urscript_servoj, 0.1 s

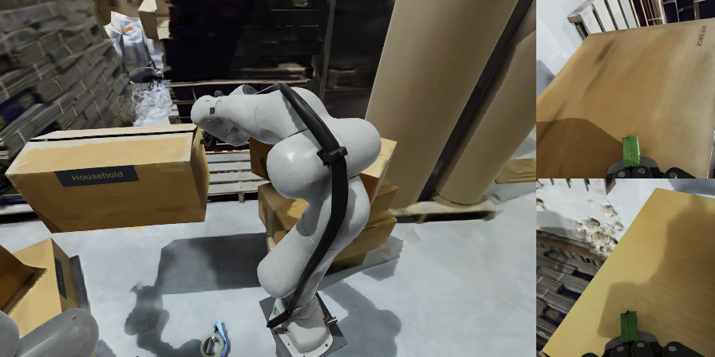R joints 16 -17 -7 -137 42 155 77, 581 -191 844, 57 41 -71, -82 30 -49, 1. L joints 22 -1 4 -118 -62 119 13, 612 408 843, 55 -60 -58, 42 -40 81, 0. Camera -319 -70 1403, 69 -31 -65, -41 -91 -1
servoj([0.2781, -0.2962, -0.1250, -2.3888, 0.7413, 2.7063, 1.3368]) # right
rq_move(253) # right
servoj([0.3816, -0.0244, 0.0613, -2.0643, -1.0775, 2.0717, 0.2280]) # left
rq_move(255) # left

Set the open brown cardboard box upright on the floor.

servoj([0.2988, -0.2779, -0.1235, -2.3823, 0.7758, 2.7229, 1.3170]) # right
rq_move(255) # right
servoj([0.3779, -0.0220, 0.0587, -2.0717, -1.0850, 2.0637, 0.2342]) # left
